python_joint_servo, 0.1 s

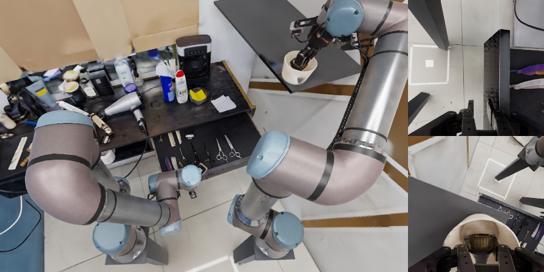R joints 63 -88 64 -68 -83 -66, 509 -377 492, 10 9 -99, -64 76 1, 39. L joints 11 -87 149 -150 -77 -7, 249 51 -19, 22 7 -97, 92 31 23, 25. Camera -134 -2 1035, 54 -2 -84, -3 -100 1
right.servo_j([1.101, -1.531, 1.109, -1.192, -1.451, -1.155])
right.gripper.move(0.039)
left.servo_j([0.194, -1.517, 2.605, -2.624, -1.337, -0.116])
left.gripper.move(0.025)

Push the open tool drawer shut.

right.servo_j([1.101, -1.535, 1.125, -1.203, -1.451, -1.156])
right.gripper.move(0.000)
left.servo_j([0.271, -1.492, 2.586, -2.651, -1.334, -0.037])
